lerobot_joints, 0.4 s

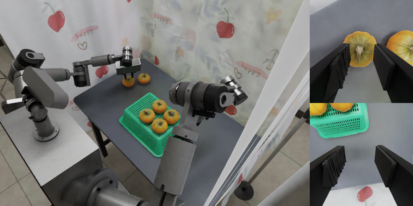R joints 42 85 71 68 45 61 -98, 499 -187 236, 4 21 -98, 99 -15 1, 47. L joints 29 75 -60 -70 -25 110 -103, 538 403 87, 18 32 -93, 88 -48 1, 35. Camera -75 -477 1065, 45 47 -76, 72 -69 0
{"right_j1.pos": 42.2, "right_j2.pos": 84.8, "right_j3.pos": 71.2, "right_j4.pos": 68.4, "right_j5.pos": 45.0, "right_j6.pos": 61.5, "right_j7.pos": -98.0, "right_grip.pos": 65, "left_j1.pos": 28.9, "left_j2.pos": 74.8, "left_j3.pos": -59.9, "left_j4.pos": -70.4, "left_j5.pos": -25.3, "left_j6.pos": 109.8, "left_j7.pos": -103.5, "left_grip.pos": 48}

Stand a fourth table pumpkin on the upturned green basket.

{"right_j1.pos": 42.2, "right_j2.pos": 84.8, "right_j3.pos": 71.2, "right_j4.pos": 68.4, "right_j5.pos": 45.0, "right_j6.pos": 61.5, "right_j7.pos": -98.0, "right_grip.pos": 64, "left_j1.pos": 29.9, "left_j2.pos": 75.3, "left_j3.pos": -59.5, "left_j4.pos": -69.4, "left_j5.pos": -24.8, "left_j6.pos": 108.0, "left_j7.pos": -103.7, "left_grip.pos": 0}
